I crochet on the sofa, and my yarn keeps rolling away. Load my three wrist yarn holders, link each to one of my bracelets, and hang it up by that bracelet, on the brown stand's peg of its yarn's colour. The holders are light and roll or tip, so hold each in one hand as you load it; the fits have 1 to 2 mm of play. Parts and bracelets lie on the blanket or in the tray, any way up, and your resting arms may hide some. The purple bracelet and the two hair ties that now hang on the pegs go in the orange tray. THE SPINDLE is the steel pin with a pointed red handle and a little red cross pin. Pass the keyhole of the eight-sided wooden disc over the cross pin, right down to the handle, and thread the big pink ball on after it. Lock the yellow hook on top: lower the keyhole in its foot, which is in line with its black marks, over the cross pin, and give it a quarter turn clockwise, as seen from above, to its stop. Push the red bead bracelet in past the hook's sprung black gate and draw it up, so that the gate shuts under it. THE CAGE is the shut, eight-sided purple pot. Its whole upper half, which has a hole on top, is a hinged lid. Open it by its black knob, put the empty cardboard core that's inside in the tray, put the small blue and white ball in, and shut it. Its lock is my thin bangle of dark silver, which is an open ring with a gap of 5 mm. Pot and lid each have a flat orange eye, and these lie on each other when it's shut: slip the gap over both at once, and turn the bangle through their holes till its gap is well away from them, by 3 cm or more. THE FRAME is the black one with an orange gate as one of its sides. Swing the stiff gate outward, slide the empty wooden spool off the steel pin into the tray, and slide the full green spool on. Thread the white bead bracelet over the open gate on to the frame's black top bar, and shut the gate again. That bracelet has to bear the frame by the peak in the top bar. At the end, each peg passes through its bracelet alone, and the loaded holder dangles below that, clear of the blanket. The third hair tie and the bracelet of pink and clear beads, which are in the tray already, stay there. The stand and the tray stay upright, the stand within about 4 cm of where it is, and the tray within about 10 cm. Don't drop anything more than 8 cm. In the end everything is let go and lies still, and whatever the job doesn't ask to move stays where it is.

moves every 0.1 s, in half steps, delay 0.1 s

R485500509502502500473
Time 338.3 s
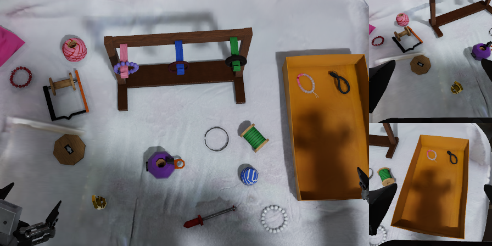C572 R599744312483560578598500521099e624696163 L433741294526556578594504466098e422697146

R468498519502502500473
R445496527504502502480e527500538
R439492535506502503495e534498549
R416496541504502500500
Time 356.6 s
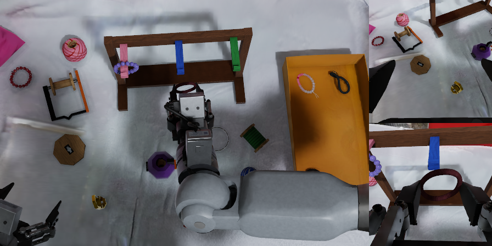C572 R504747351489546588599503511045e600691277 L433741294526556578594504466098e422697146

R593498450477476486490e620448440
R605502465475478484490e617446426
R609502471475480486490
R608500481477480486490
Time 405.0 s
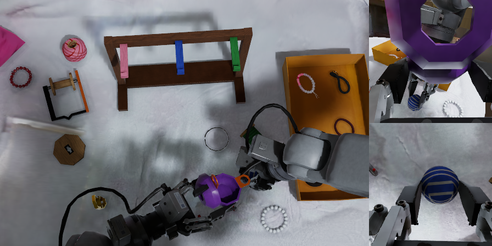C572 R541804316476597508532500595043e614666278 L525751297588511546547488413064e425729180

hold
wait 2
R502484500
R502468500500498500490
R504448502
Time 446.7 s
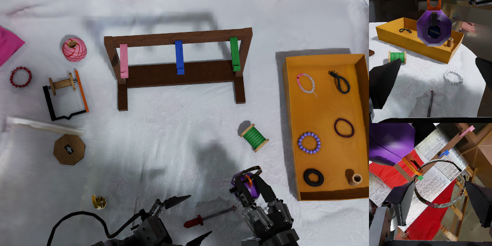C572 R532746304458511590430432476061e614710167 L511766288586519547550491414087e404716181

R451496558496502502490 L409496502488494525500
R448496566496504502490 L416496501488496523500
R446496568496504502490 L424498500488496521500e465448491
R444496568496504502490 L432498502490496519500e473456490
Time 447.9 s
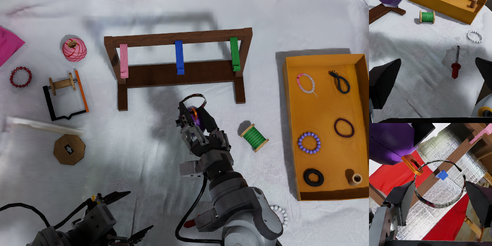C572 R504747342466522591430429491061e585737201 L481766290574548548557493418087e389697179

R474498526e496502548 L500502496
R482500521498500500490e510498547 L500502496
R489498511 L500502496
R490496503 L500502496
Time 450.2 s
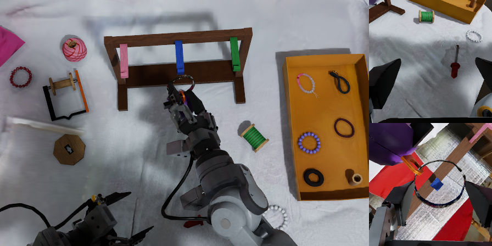C572 R499746352466523591434425495061e583737215 L482766289574548547557493418087e389697179

R498504546
R498504550e504490552
R502510544e514488553
R503514536
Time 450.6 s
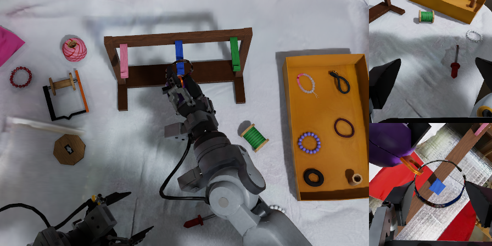C572 R498746361466523591436423496061e583736224 L482766289574548547557493418087e389697179

R500524518
R501524510
R500522504e517492515
R502520502e521490518
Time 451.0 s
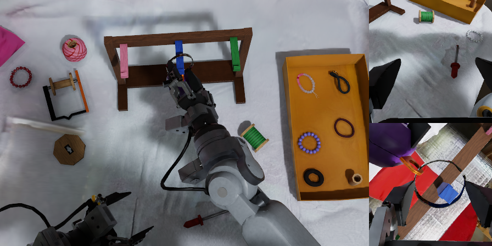C572 R498750365466524591435424496061e583735228 L482766289574548547557493418087e389697179

R502516502
R502514500
R502508500
R502504500e509496507
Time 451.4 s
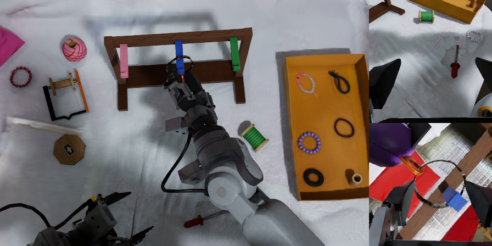C572 R498752365466524591435424496061e585734230 L482766289574548547557493418087e389697179

R502504500500500500516e509496507
R504504500500500498516
R504504500500500498514
R502504500500500500505
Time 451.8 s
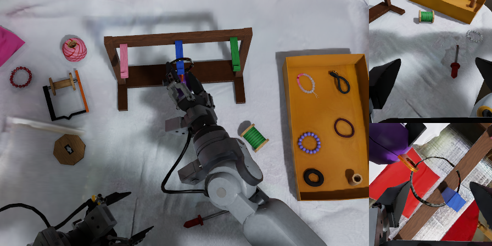C572 R498752365466523591435424495073e586734231 L482766289574548547557493418087e389697179

R504504500
R504504500
R504506500
R504506500
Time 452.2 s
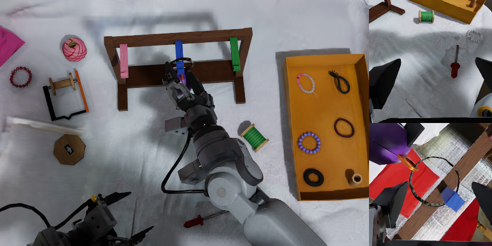C572 R498752365466523591435424495076e586734231 L482766289574548547557493418087e389697179

R504506500
R504506500
R504506500
R504504500
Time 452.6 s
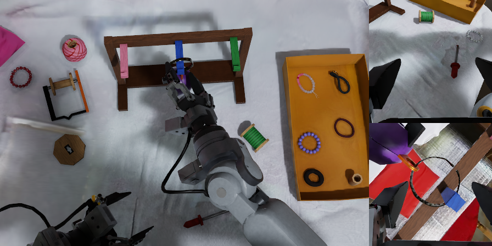C572 R498752365466523591435424495076e586734231 L482766289574548547557493418087e389697179

R504504500
hold
hold
hold
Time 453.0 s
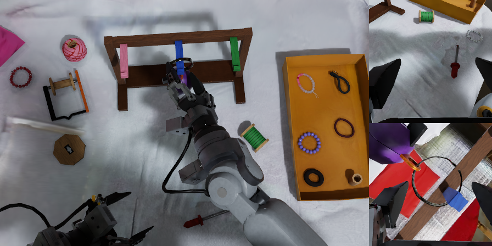C572 R498752365466523591435424495076e587734230 L482766289574548547557493418087e388697179

hold
R502498472 L489498509496498504500
R505496446 L478498518493496509500
R502494410498500500500 L471490530495496514500
R501490392 L469488534493496515500
R500504400486502503462e530498448 L456486544490496521500
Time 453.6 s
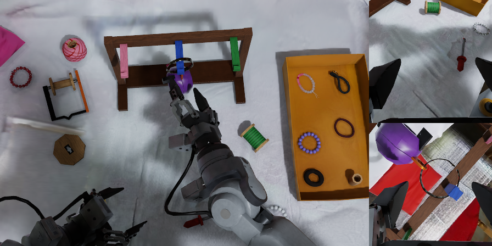C572 R500752353467524591435424497076e591734223 L477767293569556546560493420087e386696182

R501518418474506504462e513500467 L445484554488494525500
R502520434468510503471 L443482559490494525500
R499528438464510503490 L447482556490494525500
R501528442463512505500 L452486548490494523500e469472576
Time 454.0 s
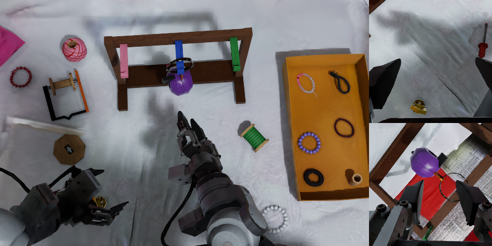C572 R502758337472542586436425516039e593734215 L466765302555572543564496423087e382694193

R505528444465512505500 L458488543490496519500e467464576
R505530442463512505500 L463496533491498517500
R507530444464512503500e481506506 L470496528493496513500
R505528446464514503500e483504513 L483498515497498506500
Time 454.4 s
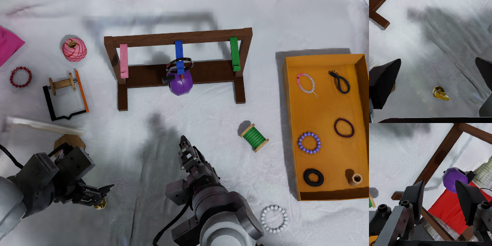C572 R504766324479564574440432542038e588736213 L458763310544581538566499425087e377689206

R504528448466512503500 L490500505
R503528446465512505500 L498504500e489468515
R509532447464514503500 Le486458521
R507532446464514503500e490500523 L494500503
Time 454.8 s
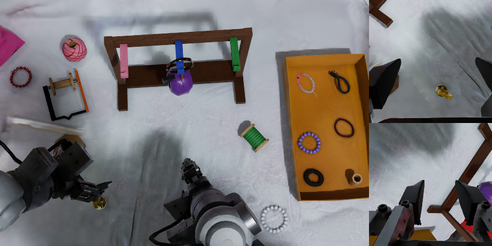C572 R506774313484581556447445564038e584737215 L457763311543582538567500425087e374683210

R507534446464512503500e503496532
R510534449464512501500
R511536447464512503500 Le491468517
R518532457468510499500e582440617 Le490462521
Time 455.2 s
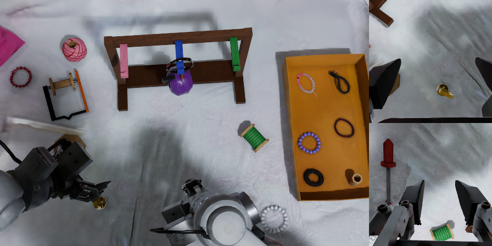C572 R506781301484592535455462581038e586736222 L457763311543582538566500425087e373680212

R516534457468510497500 L496500502
R512532459472508498500
R513528465474508500500
R509522469478506500500 Le495480512
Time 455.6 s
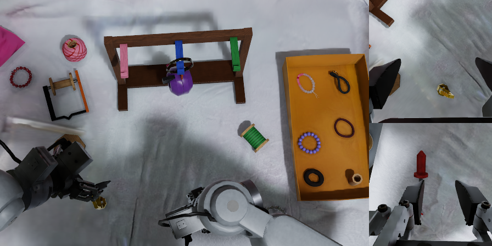C572 R508787292485598514462482591038e598726240 L457763311543582538567500425087e372675214

R510518481484506499500 Le495478514
R505510490492502499500
R502504496
hold
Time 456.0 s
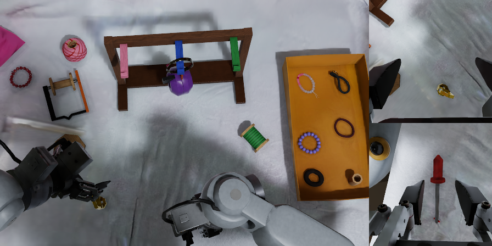C572 R509791286485599502466493594038e599725242 L457763311543582538567500425087e371673216

hold
R496528502500500496500
R492550501501500494500
R490556497499498492500
R496532496
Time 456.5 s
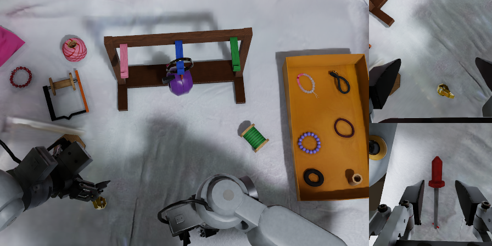C572 R508795287487599503466493594038e597726242 L457763311543582538567500425087e371673216

R496526500
R496528502
R496530498
R498524498
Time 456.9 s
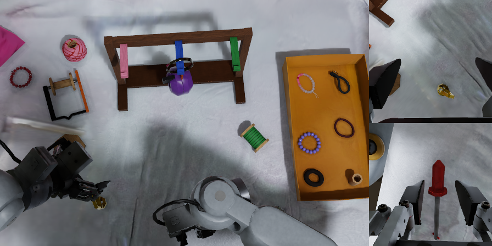C572 R507802287489599502465494594038e594727242 L457763311543582538567500425087e371673216

R498520498
R496512498
R496512498
R496514498
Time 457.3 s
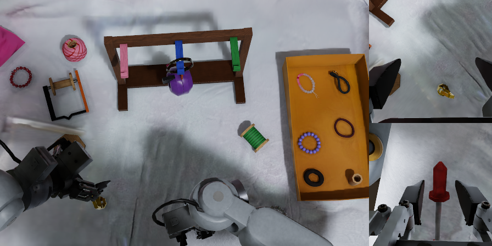C572 R507806287490599502465494594038e593728241 L457763311543582538567500425087e371673216

R498516496
R496514498
R496508498498500502462
R498502498498500500461
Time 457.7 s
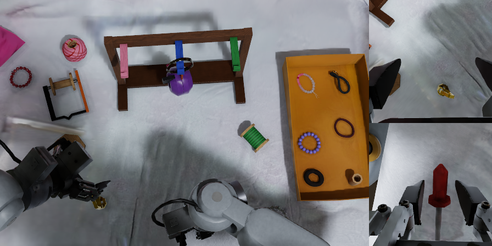C572 R507808287489599502465494594033e593728240 L457763311543582538567500425087e371673216

R500500500500500500473
R498500502500500500485
R498498502500500500485
R498498500500500500485
R498498500
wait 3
R498466502502498500490 L492508505500506502510
R498434504504496500490 L483516511502512504510
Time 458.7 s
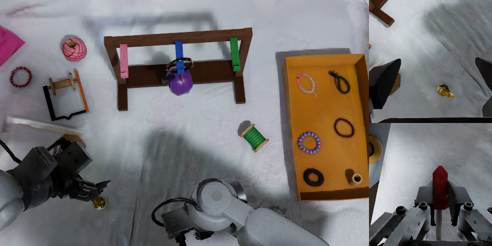C572 R507808286490599501465495594016e593728240 L457763311543582538566500425089e371673216

R493442513516484503490 L470522518502516504508
R491470515522474502490 L466526519499520506500
R493490507524470500490 L453536528501526508500
R491490513526468502490 L447542534501532508500
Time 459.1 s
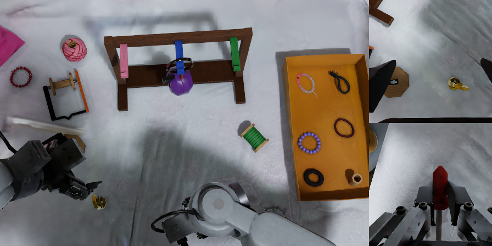C572 R506799289488599510454485588016e596726242 L452767314545583532554503416097e372676218

R493490511524468502490 L437548537501534510500
R493492511524470502490 L436546539503534510500
R491490513526468502490 L437548537501534512500
R491492511524468500490 L439548537501534512500
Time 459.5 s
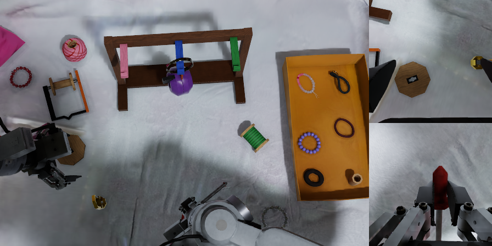C572 R504798292483596523439472574016e601724241 L442775319547586523532508406097e375683223

R491492509524470500490 L441544537501532510500
R491492511526470502490e529488488 L441542533501530510500
R493492509524468502490 L447538532501526508500
R493494507522468502490 L453536528499524508500
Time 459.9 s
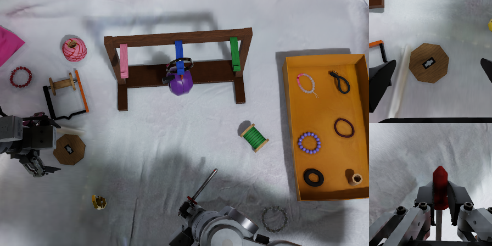C572 R502796295475589538424458549016e607721240 L430784327544589511503511401097e380692233

R493492511524470502490 L462528521499518506500
R493492511526470500490 L471522516500514504500
R491492509524468500490 L481514506500508504500
R491494509524468502490 L494506501
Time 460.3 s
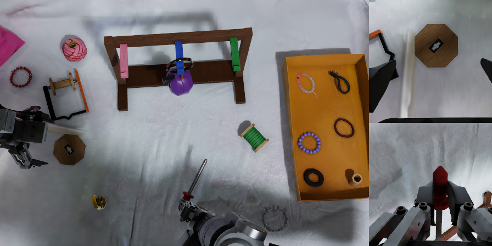C572 R501794298465581546416451523016e613717239 L424789331542591506490511401097e383695239

R495494514524470502490
R497498510524470500490
R497496514524470500490
R497496512524470500490
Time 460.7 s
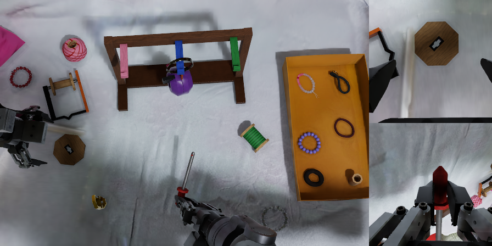C572 R498792301452572551415448494016e618713240 L423789331542591506490511401097e384695240

R499496514524470500490
R499498512524470500490
R499498514524470500490
R499500514524470498490
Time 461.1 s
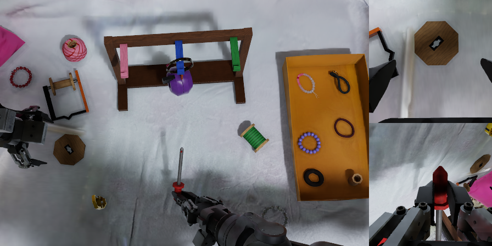C572 R496790303440562551420450466016e622709241 L423789331541591506490511401097e384695240

R499498516524472498490e508488505 Le496488504
R499498514524472500490e506490504 Le496488504
R499498516524470502490
R500500518526470500490 L500498504
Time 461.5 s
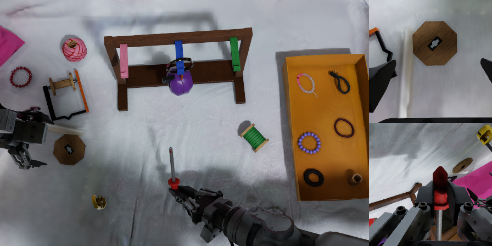C572 R494788305428552547431458441016e623706243 L423790330541591505489511401097e383694240

R502500518526472498490
R499500516524472500490
R497496516524470500490
R498498518524470500490
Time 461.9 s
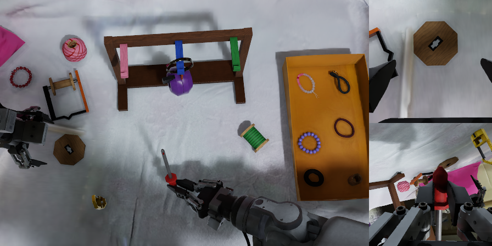C572 R493787308419543539447470421016e623704247 L423790330541591506489511401097e383694240

R498498518524472500490
R498498518524472500490
R496498518524472500490
R498498520524472500490
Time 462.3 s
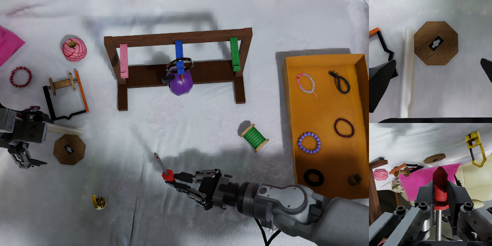C572 R491785310411536527466485407016e620702252 L423790331541591506489511401097e383694240

R499500516520476500490
R501502516518480500490
R501502510514484499490
R501502510512488499490
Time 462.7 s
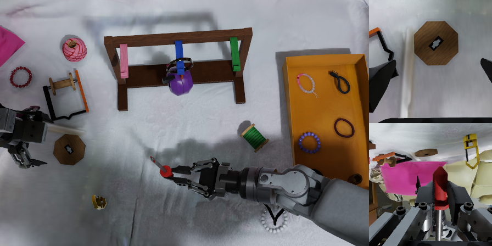C572 R490784312407532517482498402016e616702257 L423790331541591506489511401097e383694241

R501500506506492499490 Le496490502
Re498506496 Le496490502
Re501508492
hold
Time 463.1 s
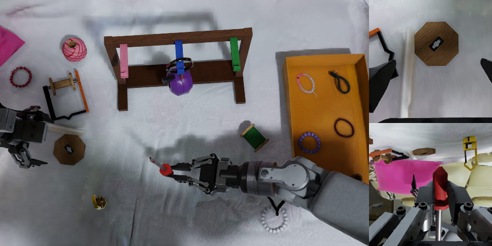C572 R490784313406532513487502401016e615702258 L424790331541591506490511401097e383693241

R504502500
R504504500
R502504498
hold
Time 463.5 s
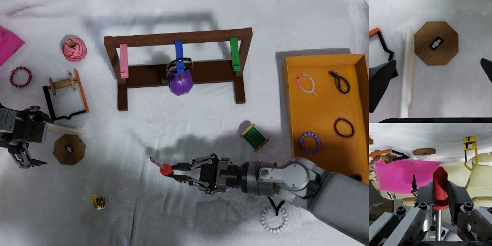C572 R490784313406532513487502401016e615703258 L423790331541591506490511401097e383693241

hold
hold
L512526501
L522546502500500498500
L528554496
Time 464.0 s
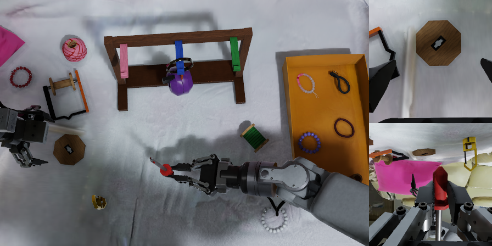C572 R491784313406532513487502401016e615703258 L425792332542591507490512401097e383694241

L510532495
L508524499
L510526501
L514530499
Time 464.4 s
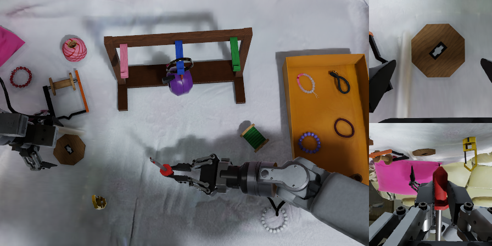C572 R491784313406532513487502401016e615703258 L428799331542590506490512401097e386697243

L510524499
L506520499
L506514499
L504514496
